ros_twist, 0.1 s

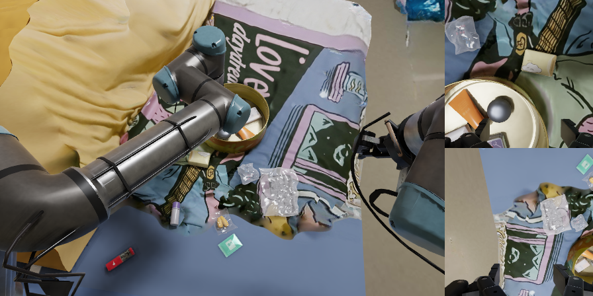R 471 -328 388, 32 -4 -95, 14 99 1, 68. L 691 62 130, 3 4 -100, -20 98 4, 87. Camera 140 -76 914, 49 9 -86, 18 -98 0

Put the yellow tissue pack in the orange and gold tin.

right_twist: {linear: {x: 0.000, y: 0.000, z: 0.000}, angular: {x: 0.00, y: 0.00, z: 0.00}}
right_gripper: {position: 0.069}
left_twist: {linear: {x: 0.006, y: 0.000, z: -0.003}, angular: {x: 0.01, y: 0.00, z: 0.02}}
left_gripper: {position: 0.087}
